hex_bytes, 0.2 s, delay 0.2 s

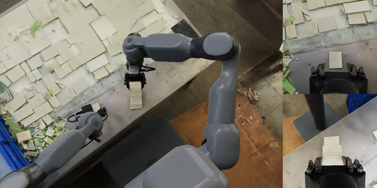R -30 1326 290, 1 94 -35, -100 0 -3, 60. L -229 1348 176, -13 94 31, 92 0 38, 67. Camera 1400, 0 98 19, 100 0 0

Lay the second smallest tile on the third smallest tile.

84F7FF90D80080080073C8058039027FE8D87F3428
